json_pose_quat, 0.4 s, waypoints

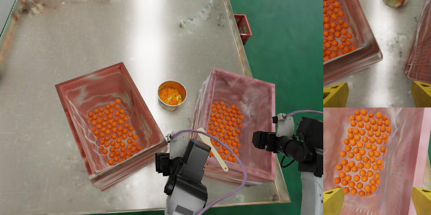R 341 -265 290, 53 -5 -85, -9 -100 0, 73. L 283 94 298, 55 5 -83, 7 -100 -1, 68. Camera 147 199 941, 43 -11 -89, -4 -99 10
{"right": {"position": [0.341, -0.265, 0.290], "rotation": [0.015, 0.960, -0.043, 0.277], "gripper": 0.073}, "left": {"position": [0.283, 0.094, 0.298], "rotation": [0.015, -0.956, -0.033, -0.290], "gripper": 0.068}}

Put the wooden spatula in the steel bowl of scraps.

{"right": {"position": [0.397, -0.310, 0.285], "rotation": [0.034, 0.940, -0.092, 0.328], "gripper": 0.065}, "left": {"position": [0.295, 0.019, 0.292], "rotation": [0.047, -0.935, -0.098, -0.339], "gripper": 0.059}}
